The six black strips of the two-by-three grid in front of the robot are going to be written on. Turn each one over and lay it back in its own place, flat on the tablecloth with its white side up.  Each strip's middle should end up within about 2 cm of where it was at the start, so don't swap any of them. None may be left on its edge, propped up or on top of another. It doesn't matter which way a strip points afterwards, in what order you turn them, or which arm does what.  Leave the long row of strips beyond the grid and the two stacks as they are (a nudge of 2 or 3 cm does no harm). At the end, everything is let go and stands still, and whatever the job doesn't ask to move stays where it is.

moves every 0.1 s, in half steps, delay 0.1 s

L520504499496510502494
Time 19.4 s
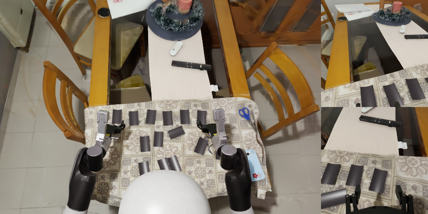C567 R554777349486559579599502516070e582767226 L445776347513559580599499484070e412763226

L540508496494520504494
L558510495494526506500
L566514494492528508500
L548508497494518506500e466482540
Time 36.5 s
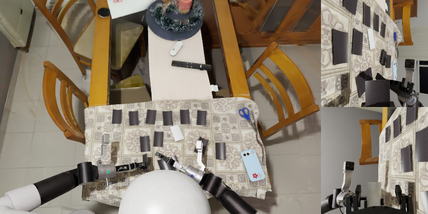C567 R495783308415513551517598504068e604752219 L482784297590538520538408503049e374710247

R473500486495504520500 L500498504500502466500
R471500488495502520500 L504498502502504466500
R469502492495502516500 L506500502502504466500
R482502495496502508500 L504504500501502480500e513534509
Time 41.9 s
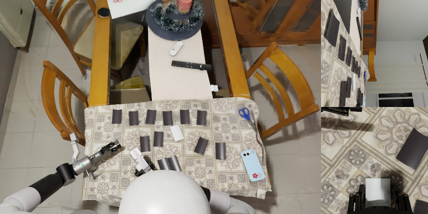C567 R477808299467585541579501561057e572768250 L451782321585500553500400500069e375719244

R502466508502508500500
R497454526506518504507
R499454544506526504507e444518461
R499466558506528506505e435518456
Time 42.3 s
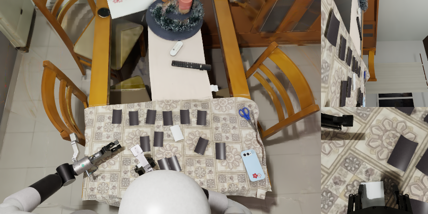C567 R478799306473582550586497551062e567769248 L451782321585500553500400500069e375719244

R499482554504530508500e442510473
R504492566508530504500
R499498558506528504500
R502498542504518502500
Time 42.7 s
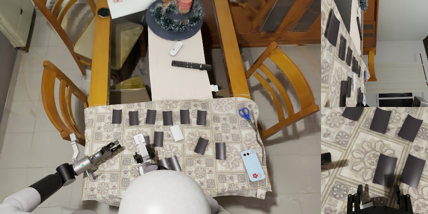C567 R478797318482579559595499531062e557771244 L451782321585500553500400500069e375719244

R502500534504514502500
R502502536504516502500
R500504532504514502500e474500495
R502502528504512502500e475500489
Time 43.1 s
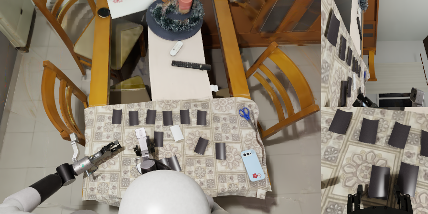C567 R479796326487576564598498521062e553770245 L451782321585500553500400500069e375719244

R501506512500508502500
R501508510500508502500
R501508512500508502500 Le499506490
R501508512502508502500 Le499506490
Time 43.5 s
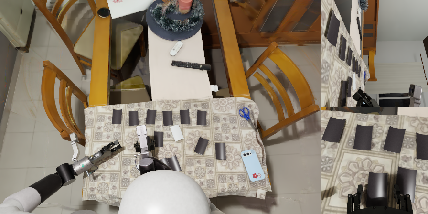C567 R479798328490576565599499515062e550770244 L451782321585500553500400500069e375719244

R501506514504508502500e481500489
R499508512502508500500e479500487
R498510502
hold
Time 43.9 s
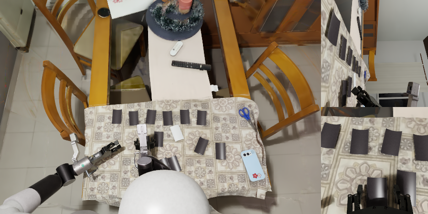C567 R479799331493574567599500510062e547770244 L451782321585500553500400500069e375719243

hold
hold
hold
hold
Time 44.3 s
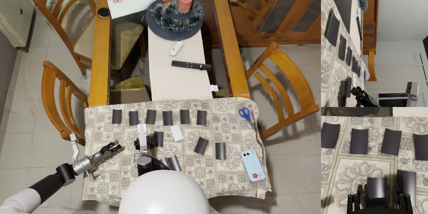C567 R479799331494574567599500510062e547770244 L451782321585500553500400500069e375719243

hold
R498514508
R497528516
R499532518
R501534516
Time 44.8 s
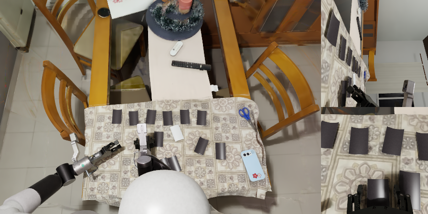C567 R479804333493575566600500510062e547770245 L451782321585500553500400500069e375719243

R500528508
R500520504
R498510502500498500480
R500504500500498500480
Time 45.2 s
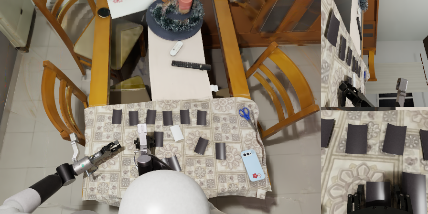C567 R478808334493574567600501510057e548770246 L451782321585500553500400500069e375719243

R504504500500500498487
R504506498500500498495
R502506498500500498495
R502506498500500498495
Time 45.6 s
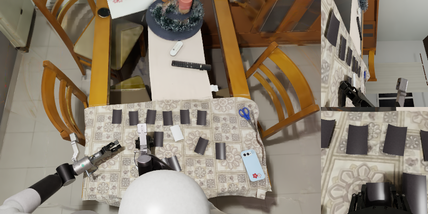C567 R478808334493574567600500510048e549770246 L451782321585500553500400500069e375719243

R502490498498500508505
R502476498499500516500
R504466502499502526500
R502466500498502534500
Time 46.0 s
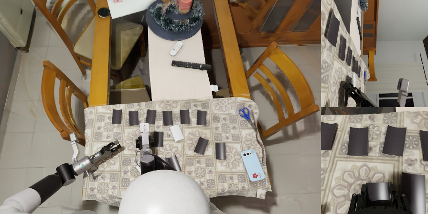C567 R478804334485574566599512510048e552771244 L451782321585500553500400500069e375719243

R506468500498502538500
R508470500498502538500
R512472499498504536500
R510472499498504536500e551498485
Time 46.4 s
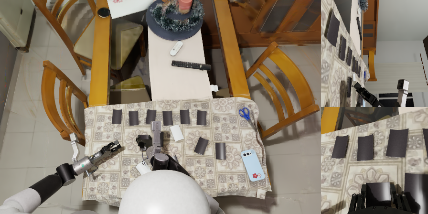C567 R479798334466568565592539508048e560771240 L451782321585500553500400500069e375719243

R510474499498504536500e553498485
R514474503500502536500
R512476499500502536500
R514480497498504536500
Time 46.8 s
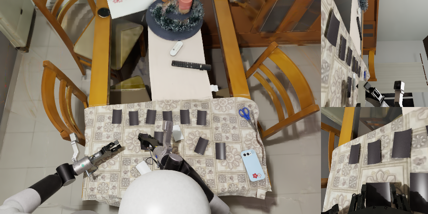C567 R480792334449556565578563506048e568771235 L451782321585500553500400500069e375720242

R512480497498504536500 Le499506490
R514482499498504536500 Le501506490
R512484499498502536500 L514502499
R514486499498502536500 L526500503
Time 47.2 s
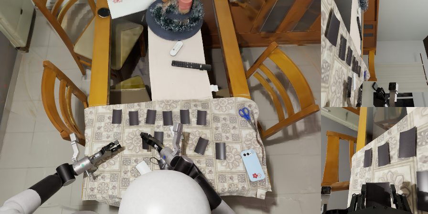C567 R481788334436541565557582505048e573770228 L452783321585501553500400500069e375721242

R514488499496504536500 L550496505
R512490499496504536500 L564494506
R510490501498504536500 L573492508
R512490501498504534500 L571492510
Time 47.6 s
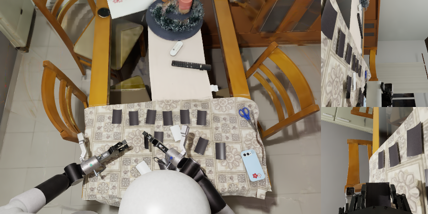C567 R483784333428522565532595502048e574769224 L463783322585501553501400501069e377724244

R508492504496502532500 L567490512
R504492504498502530500 L559490513
R502494504499502522500 L545490511e514530495
R500498502499502518500 L535490510e512528493
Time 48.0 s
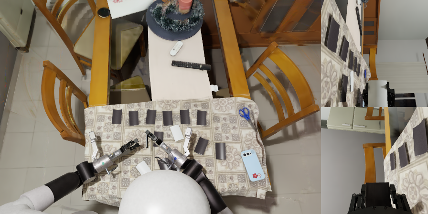C567 R484783334425508566511599500048e573769222 L475783324585501553501400500069e379729246

R498496504499500516500 L528496506
R496498502499500512500 L524496507
R496494504501502510500e484502499 L520494507
R498492504500502508500 L514494507
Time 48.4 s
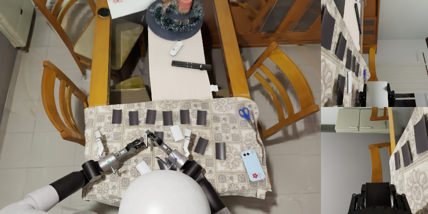C567 R484783334425502566503600500048e572770221 L480783325585501553500400501069e381732246

R498496502 L513492509
L511494511
R498496500 L511494511
R498494500 L507494510
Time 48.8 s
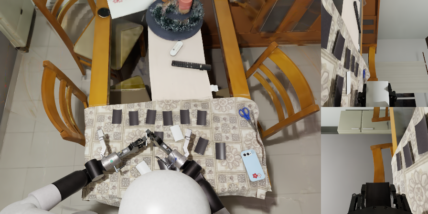C567 R484783335426501567500600500048e570770221 L483783326585500552500400501069e382734247

R498494500 L504494508502498500474e505512490
R500496500 L502494508500498500474e505514488
L502498502500500498483
L500498500500500498495
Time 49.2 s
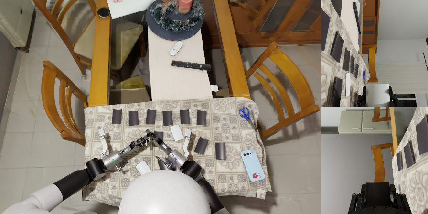C567 R484782335426500567500600500048e570770221 L484783327585500553500400500048e383735246

L500498500500500500495
L500496500500500500495
L500496500500500500505
hold
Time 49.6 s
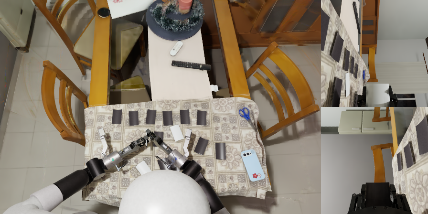C567 R484782335426500567500600500048e570770221 L484782327585500553500400500048e383736246

hold
hold
hold
R500502500500500500514
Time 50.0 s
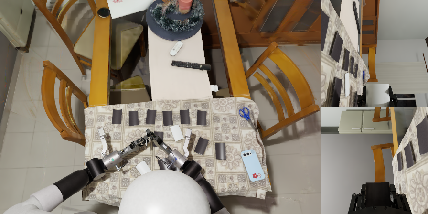C567 R484782335426500567500600500048e571770221 L484782327585500553500400500048e383735246

R500502498500500500510
R512502493500498494506 L496502498500500506500
R525502489499496490500 L490504497503500512500
R535502484499494484500 L488504497503502524500
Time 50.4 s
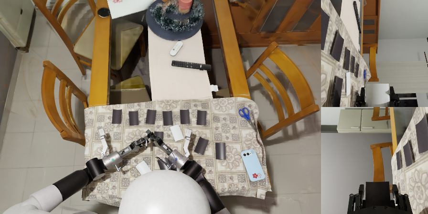C567 R486782333425503566503600500057e573769220 L483783326585503552504400500048e382734245

R537504480499492478500 L488506499504504534500
R537500478501492474500 L490502501508504536500
R535500476503492474500 L492504502508504534500
R529500474501492476500 L494508502506504534500
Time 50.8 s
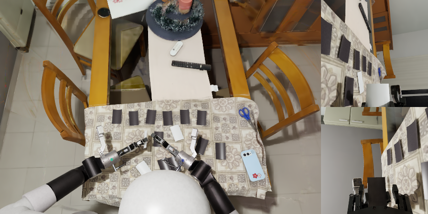C567 R492783329422516561521598500057e581766218 L481785325583524550530405496048e379728245

R527504476501492474500 L494510504506504536500
R525502477501490474500 L496510502506506534500
R525502477501490474500 L498510504506506534500
R521500479501492476500 L500512504504504536500
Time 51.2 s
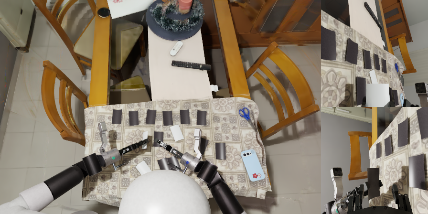C567 R497784323423532555539592502057e588763218 L480789326576544548554416492048e378725246

R517500481501492476500 L502510502506504534500e504508506
R515500481501492476500 L504510502506506532500e509512510
R515498483503492476500 L502512502504504532500
R513498485503490476500 L504512504506506534500
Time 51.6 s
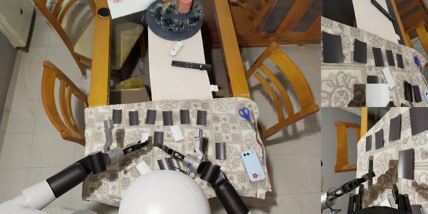C567 R500785319427546551555583504057e593761219 L479792326563561548574434488048e379726249

R513500483501490474500 L506512502506506534500
R511498483501490474500e505500514 L506514504506506534500
R509496483503490476500e501502514 L508514502506506534500
R509496485503492478500 L508516502504506532500
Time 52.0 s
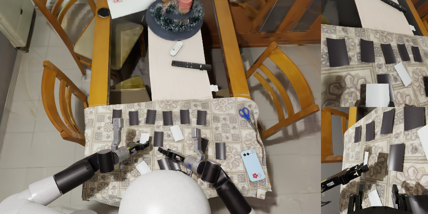C567 R503786314434560545570571508057e595760222 L478797326546574549588457482048e383730254

R509498483501492476500 L508516502504506532500
R509500481501490476500 L506518504506506534500
R507498484503490478500 L508520502506506534500
R507500484501490476500 L506522502504506532500e542534530
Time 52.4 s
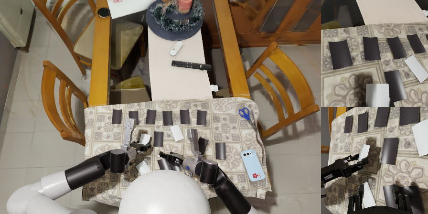C567 R506788310443571541581557513057e595761226 L478801326527582550596481478048e389735261

R507500482501490476500 L506522502504506530500e544534526
R505498484503490476500 L506524502503502522500
R503500482501490476500 L508528498501502514500
R501500482501490478500 L504522498500502508500
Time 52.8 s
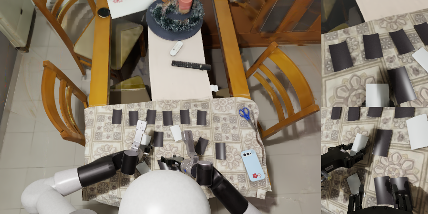C567 R508789305455582537589541518057e595760233 L479805327514585551597498475048e396740265

R501502482503490478500e509492546 L502516498
R501506478503490476500e547456593 L500512498500500502514
R505508480503490474500 L500508498498500502509
R509510487504490472500 L500504500498500500505
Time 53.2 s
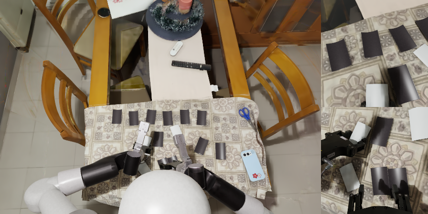C567 R507792298466588532593527524057e599753249 L479807327513585551597500475057e397741266

R512510497506490472500
R508510504507490474500 L500490500500500496500
R500508508509490477500e459392627 L498480500500498494500
R494504508507492482500e451414597 L498476502500498492500
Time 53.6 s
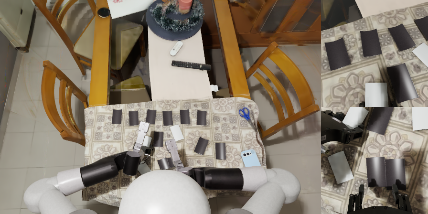C567 R508796294480593531595510530057e601732277 L479806326515585551597498475057e396741266

R497498512505496490500 L498486502
R495500510504498494500 L498490502500498492512
R494508502502498494500e472474530 L502486498499498486512
R490508503502496494500e466470534 L498486496497498484508
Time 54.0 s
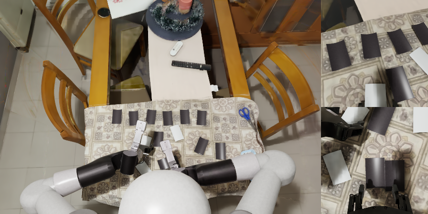C567 R507797295485594532595504532057e595724287 L479803326520584551597492475064e394739264

R490506505502496492500 L498488494497498484500
R490506505502498494500 L498488496497496486500
R494504502 L498494496498498492500
Re491482511
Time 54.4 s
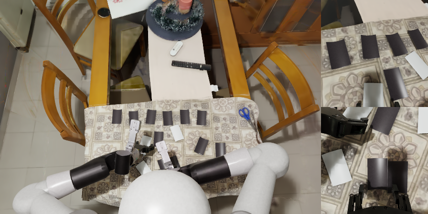C567 R506798295489594532594500534057e589721292 L479801325527583549596482477069e390737261

Re493482510
R498496506
R498498504
hold
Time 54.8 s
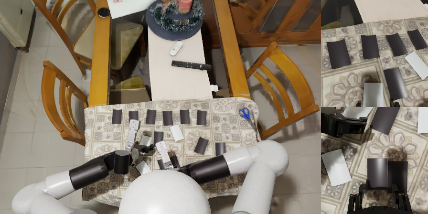C567 R506799295489594532594500534057e588719293 L479801325528582549596482477069e390736261

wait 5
R496518504 L500492500500500494500
R495538510500498498500 L502484498497498488500
R498546504e481498511 L498482496497496484500
R502542500e481492511 L500482494497498480500
R504526504 L498484492497498478500
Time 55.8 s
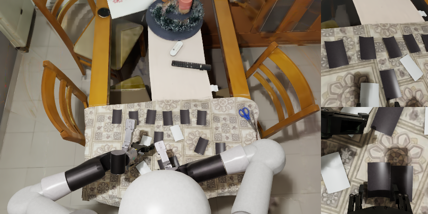C567 R505806297489594532594499535057e586719294 L480797324538579548593469478069e386734257

R504514504 L498484492497496480500
R500508500502500500486 L499488488497496480500
R500506498500500500486e487480511 L501486488497498478500
R502506496498500500491e485472513 L499490486497498480500
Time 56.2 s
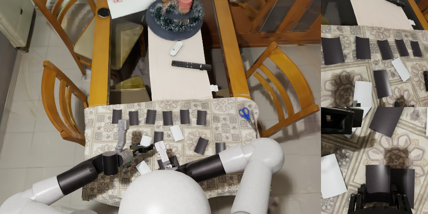C567 R505808297489594532594499534048e584718295 L481793322550573547586453481069e382730252

L499490486497496480500
L503490484495496480500
L503490484497498480500
R502488500498502506506e512478499 L505490484497498478500
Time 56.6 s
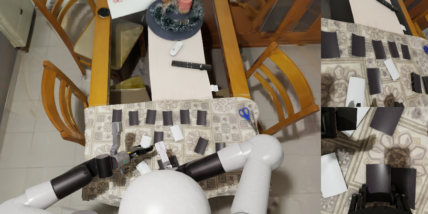C567 R505808297489594532594499534048e585714296 L483790319560565547578440484069e379727248

R502474500499502514500e534472492 L503494484495496480500
R502466504497504526500 L503494486497496480500
R504468502494506534500 L503494484497498480500
R508470506494508536500 L503498484495498480500
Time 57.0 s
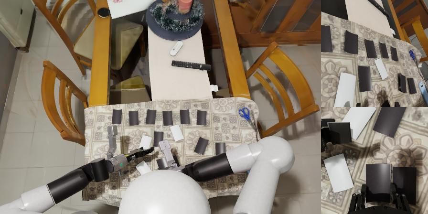C567 R503802297472591530593518532048e594711291 L484788316569555546567427487069e377725244

R508472504492508535500 L505498486495496480500
R510474503492510535500 L505498486497496480500
R508474504494508536500e574504424 L507498484497498480500
R510480501492508535500e566508424 L507502482495498480500
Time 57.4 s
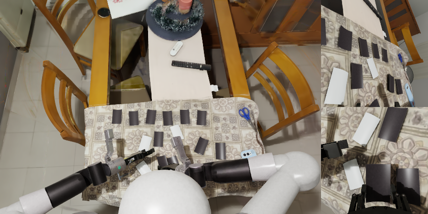C567 R503796298449581528585545527048e609709279 L486786313576544547555417489069e377724241

R510480501490510535500 L509500483495498478500
R510482503492508535500 L511502483495498480500e505516484
R510484505492508535500 L513500485495496480500e507520486
R510488503492508535500 L517498487495496478500
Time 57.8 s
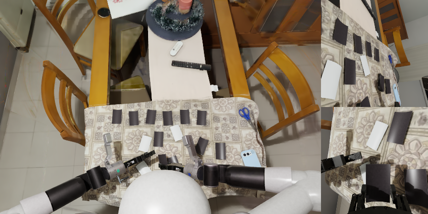C567 R503790299429566526570568520048e619710267 L489784310582533547541409493069e377726239

R510488503492508535500 L517500489495498478500
R508490504492508535500 L517500489495498478500
R508490504490508535500 L518502491495498478500
R506492502490508535500 L520502493495498478500
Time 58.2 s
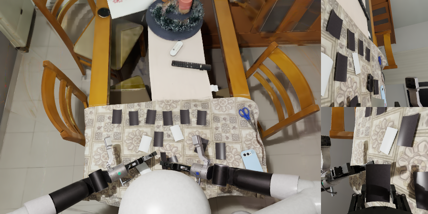C567 R504786300415545527549586513048e622711261 L492783309585520548525403495069e379731238

R504494504492508535500 L522502493495498480500
R502496502492508535500 L522502495497498478500
R500498500490506535500e492534498 L522502497497498478500
R498500502490506535500e488542501 L522506499495498482500
